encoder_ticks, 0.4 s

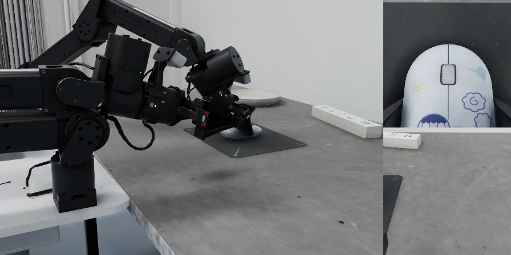R joints -6 0 0 -13 -2 -3, 235 -325 117, 96 -9 -26, -8 -100 4, 89. L joints -53 149 128 -40 -32 -43, 432 -122 20, 64 0 -77, -2 -100 -1, 59. Camera -105 -855 273, 46 85 -27, 88 -48 0
1975,2048,2048,1896,2026,2014,89,1450,3747,3502,1588,1684,1556,59

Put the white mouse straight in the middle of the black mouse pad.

1975,2048,2048,1896,2026,2014,89,1452,3751,3500,1600,1694,1565,18
